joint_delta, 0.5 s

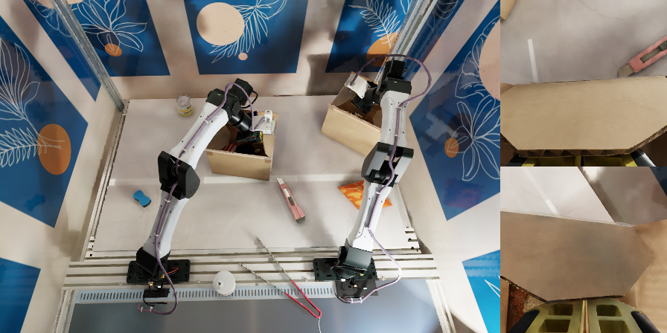R joints -16 141 145 -62 -25 -67, 579 -396 183, 58 28 -76, 74 -57 35, 0. L joints -31 140 146 -78 31 68, 406 -42 185, -3 -59 -81, -97 20 -10, 0. Camera -169 -5 998, 50 0 -87, -1 -100 -1

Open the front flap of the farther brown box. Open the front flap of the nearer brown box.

R481424429523515500515 L450479512575440443500
